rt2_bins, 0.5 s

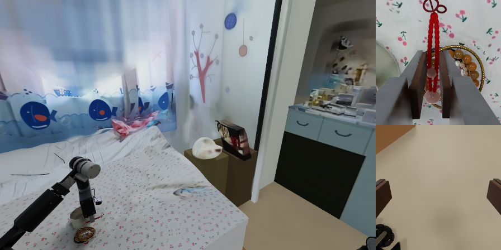R 468 -474 50, 28 0 -96, -2 -100 -1, 74. L 677 432 94, 0 0 -100, -82 -57 0, 9. Base. Camera 117 -1 747, 94 -1 -33, 0 -100 0

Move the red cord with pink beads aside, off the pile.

0 128 128 128 128 128 128 0 157 118 103 128 127 128 233 128 128 128
